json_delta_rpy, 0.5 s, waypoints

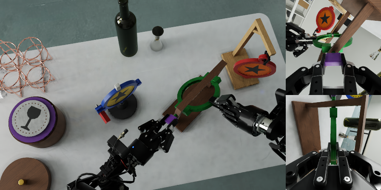R 406 -217 174, 63 49 -61, 48 37 80, 13. L 375 -79 131, 61 -80 0, 65 49 -58, 33. Camera 202 34 1011, 29 -4 -96, -14 -99 0

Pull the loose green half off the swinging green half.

{"right": {"position": {"x": -19.2, "y": -16.8, "z": 19.0}, "rotation": {"roll": 0.0, "pitch": -0.1, "yaw": -0.1}, "grip": 0.00}, "left": {"position": {"x": 0.0, "y": 0.1, "z": 0.0}, "grip": 0.00}}
